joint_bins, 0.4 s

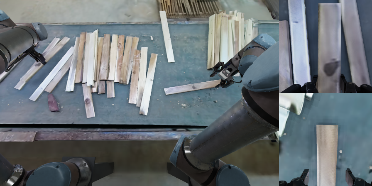R joints 55 -71 113 -123 -82 -135, 498 -441 45, -4 22 -97, -98 -17 0, 72. L joints 107 -54 82 -118 -89 44, 624 633 66, -1 0 -100, 45 89 -1, 45. Camera 71 -3 767, 43 1 -90, 1 -100 -1

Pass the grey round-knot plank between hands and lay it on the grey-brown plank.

128 128 128 128 128 128 211 128 127 127 130 128 128 15
